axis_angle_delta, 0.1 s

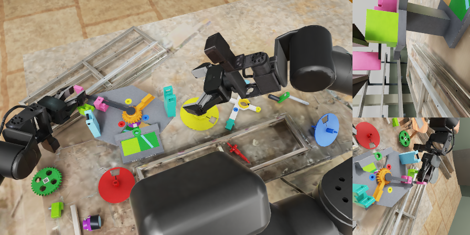R 387 -123 327, 45 69 -57, 84 -55 0, 106. L 593 169 202, 67 -68 -30, 71 70 -3, 42. Camera 12 44 877, 48 -18 -86, -35 -94 0

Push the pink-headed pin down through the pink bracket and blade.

right position: 0.0 0.0 0.0; rotation: 0.30 0.90 -0.31 0.1; gripper: 10.7
left position: -0.7 0.6 0.2; rotation: 0.82 0.52 -0.25 0.3; gripper: 4.2
